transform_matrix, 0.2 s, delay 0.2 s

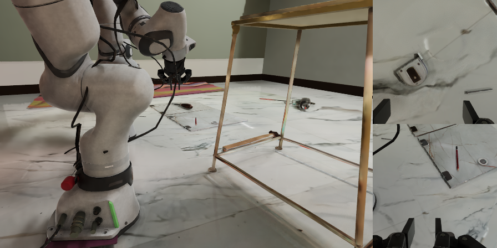R 249 105 288, 13 63 -77, 98 -21 0, 29. L 33 760 151, 0 0 -100, 88 -48 0, 87. Camera 82 -837 431, 21 93 -31, 97 -22 0
right matrix: 0.160 0.978 0.133 0.249 0.749 -0.208 0.629 0.105 0.643 -0.001 -0.766 0.288; gripper: 0.029
left matrix: 0.482 0.876 -0.001 0.033 0.876 -0.482 -0.001 0.760 -0.001 -0.001 -1.000 0.151; gripper: 0.087

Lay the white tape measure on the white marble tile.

right matrix: 0.159 0.978 0.132 0.249 0.749 -0.207 0.629 0.105 0.643 -0.001 -0.766 0.288
left matrix: 0.172 0.985 -0.001 0.013 0.985 -0.172 -0.001 0.774 -0.001 -0.001 -1.000 0.142
